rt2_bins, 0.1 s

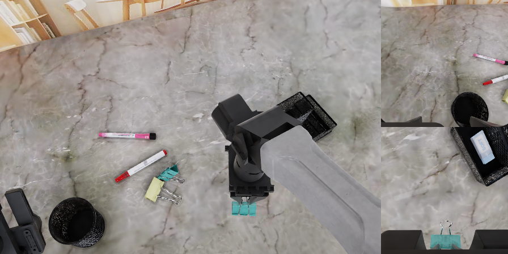R 266 -149 81, 3 -5 -100, -29 -95 4, 16. L 300 251 198, 71 -1 -70, 0 -100 0, 74. Camera 147 1 742, 42 -12 -90, -27 -96 0

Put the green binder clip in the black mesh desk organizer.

0 133 125 133 122 119 119 255 128 128 128 128 128 128 0
